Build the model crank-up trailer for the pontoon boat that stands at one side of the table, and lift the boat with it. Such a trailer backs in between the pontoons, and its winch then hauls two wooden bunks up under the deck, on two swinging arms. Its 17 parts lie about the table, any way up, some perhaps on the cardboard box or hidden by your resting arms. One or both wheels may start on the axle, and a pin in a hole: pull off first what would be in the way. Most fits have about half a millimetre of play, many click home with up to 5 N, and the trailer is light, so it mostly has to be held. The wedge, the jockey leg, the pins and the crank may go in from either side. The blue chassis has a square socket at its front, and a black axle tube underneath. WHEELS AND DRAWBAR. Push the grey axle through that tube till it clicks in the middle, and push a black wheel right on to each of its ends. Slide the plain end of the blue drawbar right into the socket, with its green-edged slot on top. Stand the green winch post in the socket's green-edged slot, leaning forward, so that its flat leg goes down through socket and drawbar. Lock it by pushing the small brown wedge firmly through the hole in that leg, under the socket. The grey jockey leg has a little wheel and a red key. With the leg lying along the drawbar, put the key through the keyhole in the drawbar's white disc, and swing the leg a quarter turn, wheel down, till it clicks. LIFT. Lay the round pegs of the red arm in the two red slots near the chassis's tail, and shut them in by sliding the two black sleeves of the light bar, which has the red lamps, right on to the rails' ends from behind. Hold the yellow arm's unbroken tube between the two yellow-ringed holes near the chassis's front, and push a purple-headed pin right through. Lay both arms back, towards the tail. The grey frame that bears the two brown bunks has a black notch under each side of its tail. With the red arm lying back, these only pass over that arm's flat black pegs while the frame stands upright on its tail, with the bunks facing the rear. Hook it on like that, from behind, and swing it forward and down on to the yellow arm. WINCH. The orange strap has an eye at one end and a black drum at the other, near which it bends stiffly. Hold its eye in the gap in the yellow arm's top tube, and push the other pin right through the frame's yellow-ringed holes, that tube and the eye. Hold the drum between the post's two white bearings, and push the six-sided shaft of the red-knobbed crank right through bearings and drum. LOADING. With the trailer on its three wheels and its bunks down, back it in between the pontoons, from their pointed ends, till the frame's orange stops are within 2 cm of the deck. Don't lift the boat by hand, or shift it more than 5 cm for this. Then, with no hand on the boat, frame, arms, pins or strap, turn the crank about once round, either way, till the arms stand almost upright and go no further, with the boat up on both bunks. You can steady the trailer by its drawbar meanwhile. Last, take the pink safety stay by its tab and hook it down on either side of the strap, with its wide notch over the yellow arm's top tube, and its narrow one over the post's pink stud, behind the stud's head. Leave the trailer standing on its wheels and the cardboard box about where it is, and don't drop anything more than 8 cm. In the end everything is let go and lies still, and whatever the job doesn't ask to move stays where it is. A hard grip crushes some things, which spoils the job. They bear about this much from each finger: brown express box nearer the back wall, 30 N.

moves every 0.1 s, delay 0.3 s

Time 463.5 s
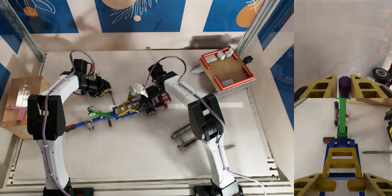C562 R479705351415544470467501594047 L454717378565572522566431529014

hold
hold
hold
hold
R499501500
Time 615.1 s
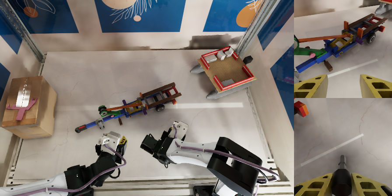C562 R535715323540556572588500452019 L472690311531533589595499468036

R499506500
R499507500
R498509501
R498510501501500503490
R497509501502500504490
R497506502502500504490
R495503503502500504490
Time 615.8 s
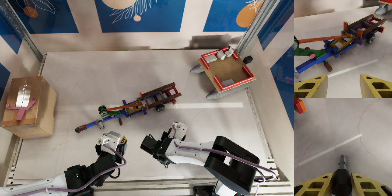C562 R536717323541556572588497452019 L473690311531533589595499468036

R495503502501500504490
R496503502501500504490
R496503502501500504514
R496503502501500503512
R497503501500500503510
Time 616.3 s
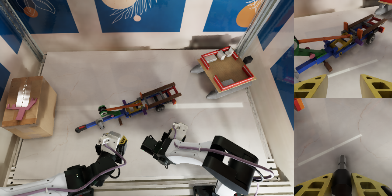C562 R536718323541556572588498452019 L473689311531533589595499468036

R498502500
hold
hold
hold
hold
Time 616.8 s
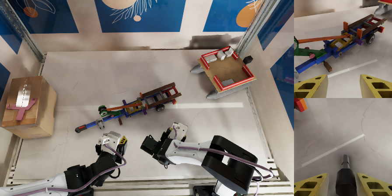C562 R535718324539556573588501452031 L473690311531533589595498468036

hold
hold
hold
hold
hold
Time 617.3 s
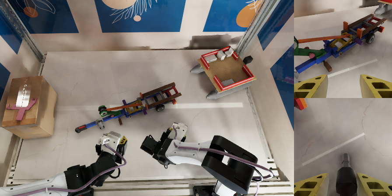C562 R534719324539557573588502452031 L473690311531533589595499468036

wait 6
R497493492
R493488484
R489481477499500500500
R485474476
R501469486498500503500
R519467494495498503500
R522473499495498502500
R529478502493496499500 L506499502
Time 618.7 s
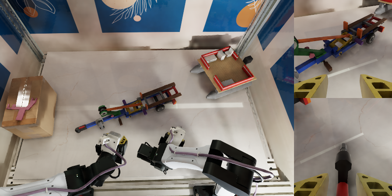C562 R532715317538557572589499454031 L473690311531533589595499468036

R531483503491492497500 L513498503500501500500
R536481504489491497500 L518496503
R533476507490489500500 L525494504501503498500
R528475508490487500500 L531491505501503495500
R528479507489485499500 L535489506502503494500
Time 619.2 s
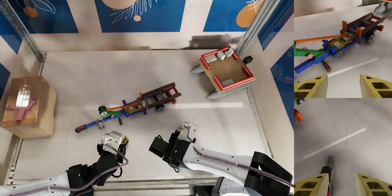C562 R543704317535563569589501454031 L475690311530535589595501467036

R515487504491486498500 L527489505502503494500
R514487504491486498500 L529491505502503493500
R516484506490485499500 L534493505502503494500
R524476509491486501500 L542496506502503494500
R512474510496487503500 L532494504502503494500
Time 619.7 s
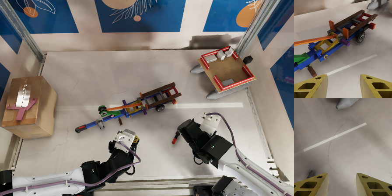C562 R557694320529570565592499460031 L485691312533537587593502464036

R507471512498485503500 L532496504503502493500
R509471512497484503500 L536499504503502494500
R516468513497486504500 L541503504502503494500
R513467514499486504500 L541506504502503494500
R506470513500485504500 L540507504502503494500
